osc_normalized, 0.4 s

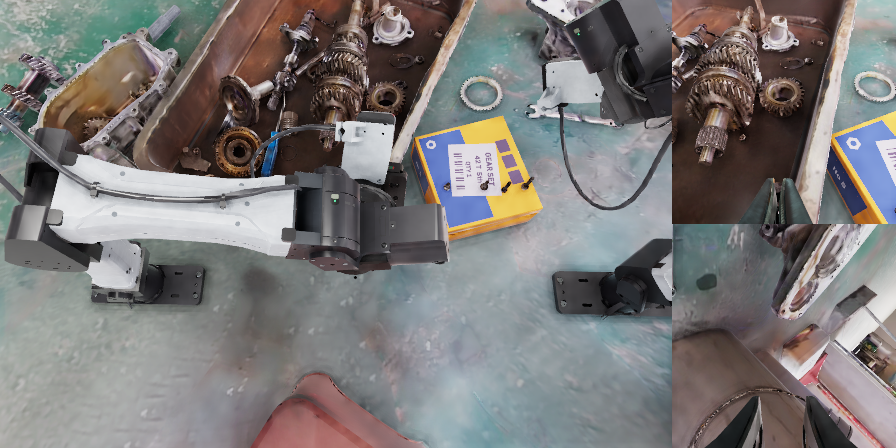R 284 -348 218, 70 -44 -57, 70 24 67, 22. L 152 5 202, 87 -11 -49, -11 -99 3, 5. Camera -114 6 705, 31 8 -95, 3 -100 -8

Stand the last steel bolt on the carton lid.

[0.000, 0.000, 0.000, 0.000, 0.000, 0.000, 0.56, -0.001, -0.291, -0.084, 0.031, -0.030, -0.050, 1.00]
